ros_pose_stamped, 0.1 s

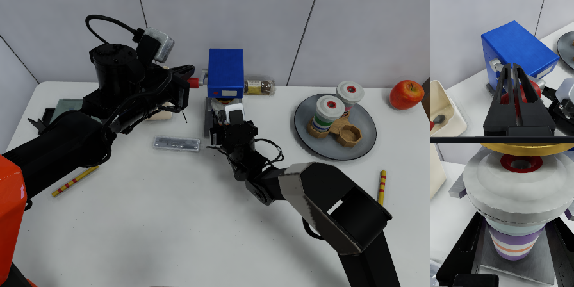R 486 -11 74, 95 25 -21, 25 -97 0, 52. L 454 64 261, 79 -54 -28, -56 -83 0, 3. Camera 56 0 656, 50 2 -86, 3 -100 0
right_pose: {position: {x: 0.4860, y: -0.0108, z: 0.0741}, orientation: {x: -0.772, y: -0.100, z: -0.623, w: 0.081}}
right_gripper: {position: 0.0524}
left_pose: {position: {x: 0.4540, y: 0.0639, z: 0.2613}, orientation: {x: 0.765, y: -0.236, z: 0.573, w: 0.178}}
left_gripper: {position: 0.0030}

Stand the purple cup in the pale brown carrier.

right_pose: {position: {x: 0.4509, y: -0.0098, z: 0.0806}, orientation: {x: -0.768, y: -0.099, z: -0.627, w: 0.086}}
right_gripper: {position: 0.0121}
left_pose: {position: {x: 0.4536, y: 0.0658, z: 0.2681}, orientation: {x: 0.758, y: -0.234, z: 0.581, w: 0.181}}
left_gripper: {position: 0.0022}
